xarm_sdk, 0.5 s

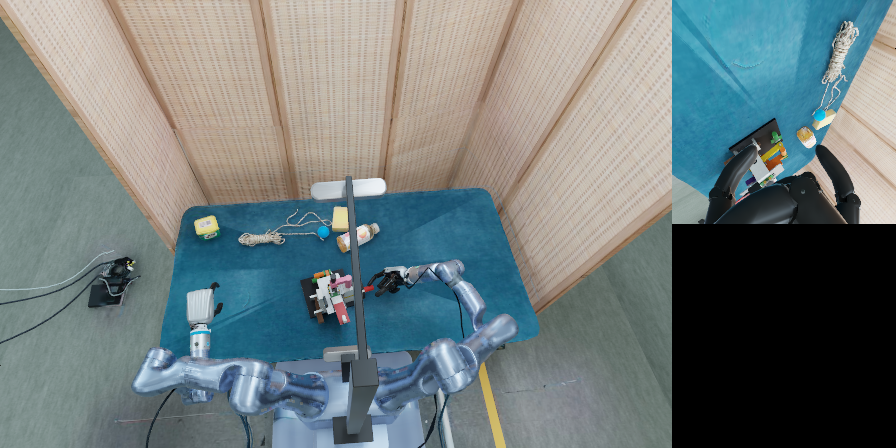R 355 -117 133, -23 97 0, 69 17 -70, 88, tips -41 82 131, -51 152 137, -52 87 95, -55 85 65, -70 83 53. L 332 409 206, 53 -50 -69, 82 7 57, 51, tips 25 94 124, 45 132 141, 38 76 82, 48 74 63, 62 70 51. Camera -181 36 1406, 54 -2 -84, -6 -100 -1
right.set_servo_cartesian([354.7, -117.2, 133.5, -89.6, -45.2, 13.1])
right.set_gripper_position(793)
right.move_thumb(-41.5, 82.3, 131.4)
right.move_index(-51.1, 152.5, 136.6)
right.move_middle(-52.4, 86.8, 94.9)
right.move_ring(-55.1, 84.6, 64.8)
right.move_little(-70.4, 82.7, 53.1)
left.set_servo_cartesian([332.3, 408.8, 206.1, 140.2, 26.3, 74.9])
left.set_gripper_position(454)
left.move_thumb(24.6, 94.3, 124.2)
left.move_index(44.9, 132.1, 140.5)
left.move_middle(38.2, 75.8, 82.4)
left.move_ring(48.3, 74.5, 63.2)
left.move_little(62.4, 70.3, 51.2)

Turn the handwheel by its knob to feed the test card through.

right.set_servo_cartesian([332.8, -123.5, 112.8, -89.8, -45.0, 13.1])
right.set_gripper_position(850)
right.move_thumb(-41.2, 82.9, 130.9)
right.move_index(-51.2, 151.6, 136.7)
left.set_servo_cartesian([332.4, 408.8, 206.2, 140.2, 26.2, 74.9])
left.set_gripper_position(466)
left.move_thumb(24.5, 94.5, 123.8)
left.move_index(44.9, 131.5, 140.5)
left.move_little(62.3, 70.3, 51.1)
